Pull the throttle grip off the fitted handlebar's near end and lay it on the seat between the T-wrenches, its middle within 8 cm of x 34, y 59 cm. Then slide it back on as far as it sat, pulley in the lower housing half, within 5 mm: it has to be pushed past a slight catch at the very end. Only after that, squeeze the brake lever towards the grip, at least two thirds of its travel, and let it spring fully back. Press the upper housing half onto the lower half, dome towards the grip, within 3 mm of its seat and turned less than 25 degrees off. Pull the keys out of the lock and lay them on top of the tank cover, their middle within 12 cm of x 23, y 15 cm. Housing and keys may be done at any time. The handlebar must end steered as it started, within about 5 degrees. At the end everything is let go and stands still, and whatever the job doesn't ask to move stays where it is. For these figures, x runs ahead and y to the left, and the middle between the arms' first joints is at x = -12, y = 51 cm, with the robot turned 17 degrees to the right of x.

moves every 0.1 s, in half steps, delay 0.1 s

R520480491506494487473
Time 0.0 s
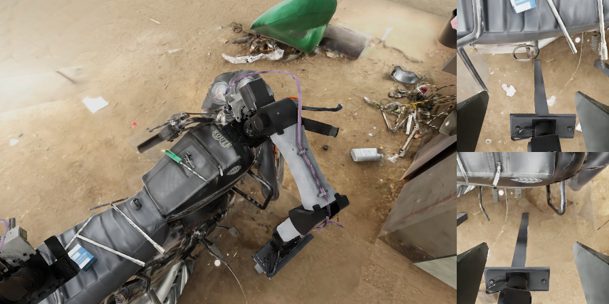C559 R515667357470588537577500563087 L397667261471588538578498563087

R541460484513488473473
R551438490529482469485
R552430497543478470500
R561432494546478470500
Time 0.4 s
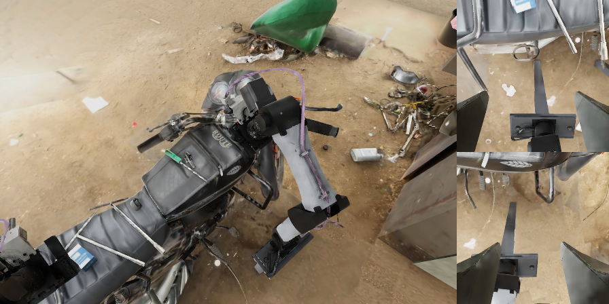C559 R520664354479590538573489567061 L397667261471588538578498563087

R570426488547478468500
R577426488545478463500
R581430493542478460500
R588438500535480456500
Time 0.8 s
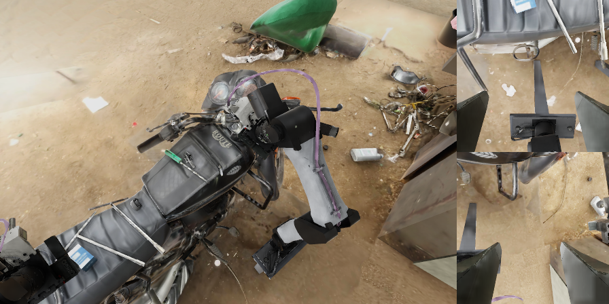C559 R529656353488584552562465570061 L397667261471588538578498563087

R595444504529482452500
R573458504521488464500
R576464508514488464500
R579470510511488464500
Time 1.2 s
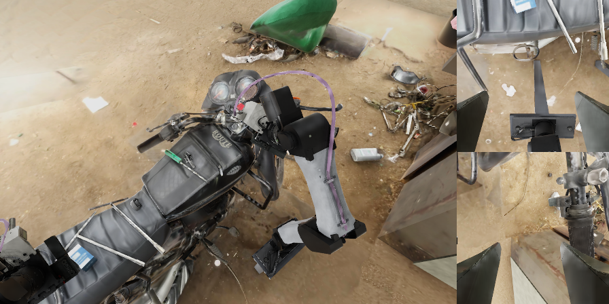C559 R540651354499580561547447570061 L397667261471588538578498563087

R579470510508488465500
R567474510508486469500
R555480511509486475500
R544484509507488481500
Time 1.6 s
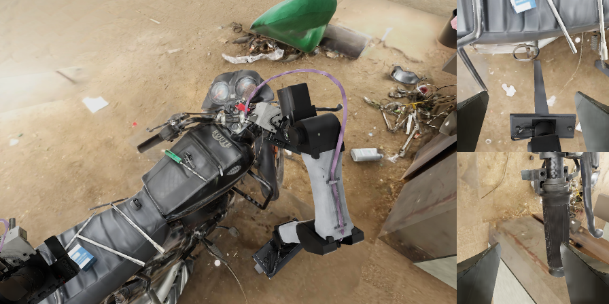C559 R552648357510578562536439571061 L397667261471588538578498563087

R533488504505488484500
R524488503505488489500
R518488502505490492500
R516488501504492493500
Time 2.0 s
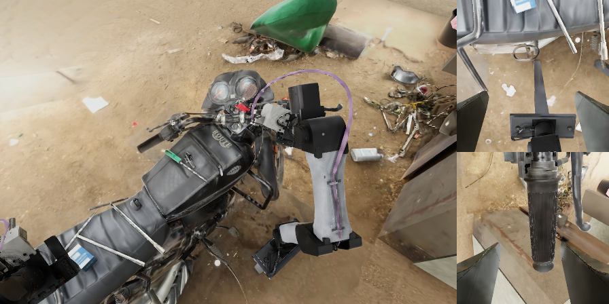C559 R558648358514577563529436571061 L397667261471588538578498563087

R516488501506492494500
R516490501506494494500
R513490499506494494500
R507490497507494497500
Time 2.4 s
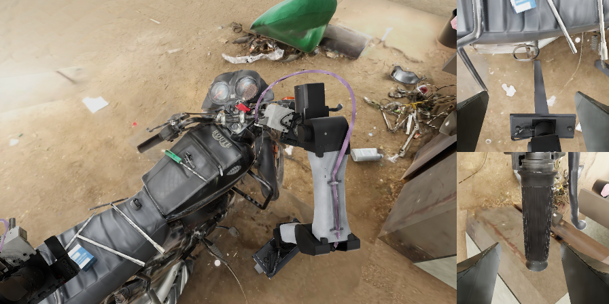C559 R561648359516576563525435572061 L397667261471588538578498563087

R502488497506496499500
R500488496507496500500
R500488496506498502500
R500488496506498502500
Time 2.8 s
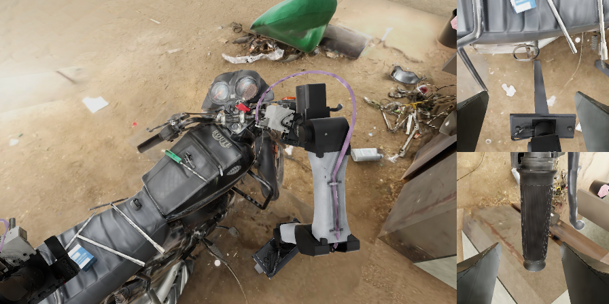C559 R562648360516576563523435572061 L397667261471588538578498563087

R502488494506498502500
R500488496506498502500
R500488496506498502500
R500488496506498502500
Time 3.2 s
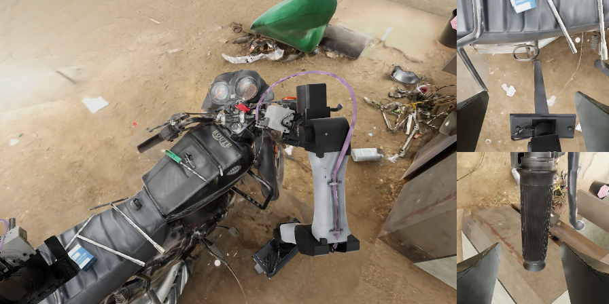C559 R562648360515576563523435572061 L397667261471588538578498563087

R500488496506500502500
R500488496506500502500
R500488496506500502500
R500488496506498502500
R502488494507498500500
R500488496506500502500
R502488494506500502500
R500488496506500502500
R500488496506500502500
R500488496506500502500
R500488496506500502500
R500488496506500502500
R500488496506500502500
R500488496
R499490497
R500494500
R500494500
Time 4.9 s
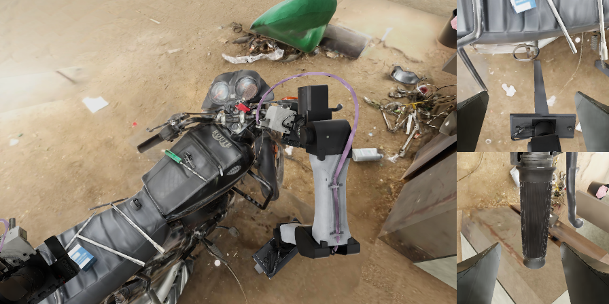C559 R562647359515575564523434572061 L397667261471588538578498563087

R500494500
R503508514
R506522528
R508536531
R506540528494498498500
R504536524496496500500
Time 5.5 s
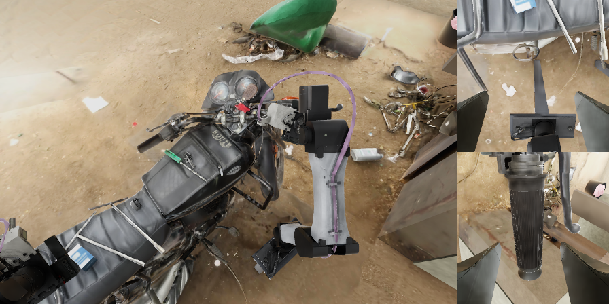C559 R563650363515573567525432569061 L397667261471588538578498563087

R502524516
R501522510
R501518510
R501520513
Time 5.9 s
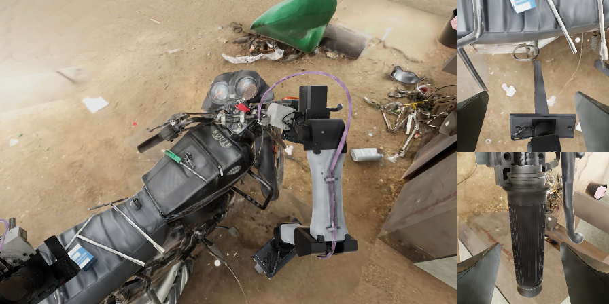C559 R564653366515573566524432569061 L397667261471588538578498563087

R501520513
R501520513
R501522513
R502518508
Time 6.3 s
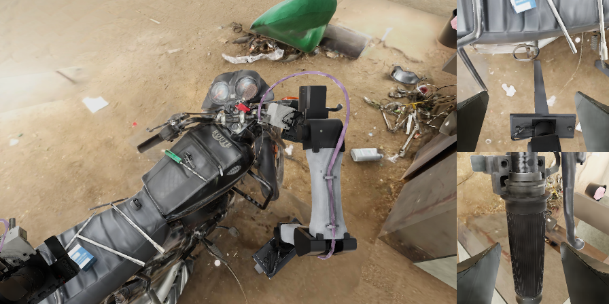C559 R564655368514573567524432569061 L397667261471588538578498563087

R501516506
R501512503
R501512503
R501510503
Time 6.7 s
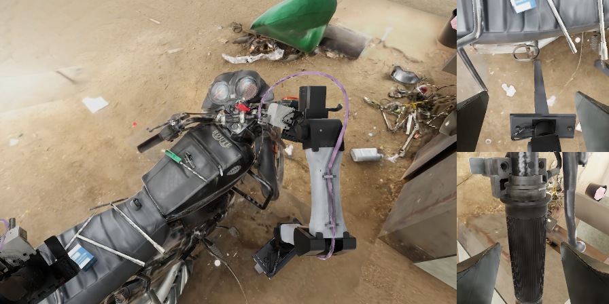C559 R564656369514573566524432569061 L397667261471588538578498563087

R499510502
R499510502
R499510502
R499510502
R499510502
R499510502
R499508502
R499504502
hold
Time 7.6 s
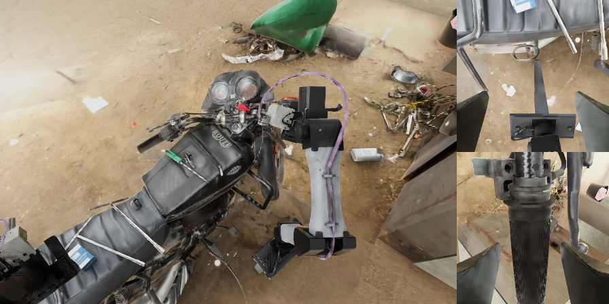C559 R564657369514574566524433570061 L397667261471588538578498563087

hold
R499502502500500500494
R499502502500500500494
R499502502500500500488
R500500500500500500488
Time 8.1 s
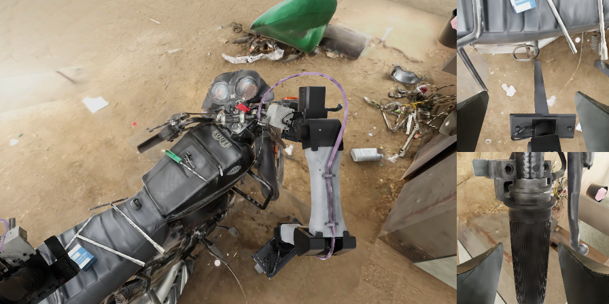C559 R564657369514574566524433570054 L397667261471588538578498563087

R500500500498500499488
R500500500498500499488
R500500500500500500488
R500500500500500500488
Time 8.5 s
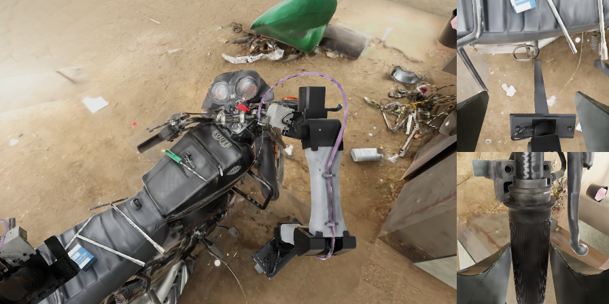C559 R564657369514574566524433570037 L397667261471588538578498563087

R500500500500500500488
R500500500500500500494
R500500500500500500494
R500500500500500500494
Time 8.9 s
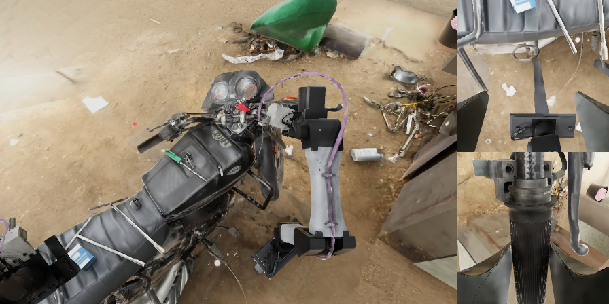C559 R564657369514574566524433570036 L397667261471588538578498563087

R500500500500500500504
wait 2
R507498497
R512496493
R516494489
R521492485
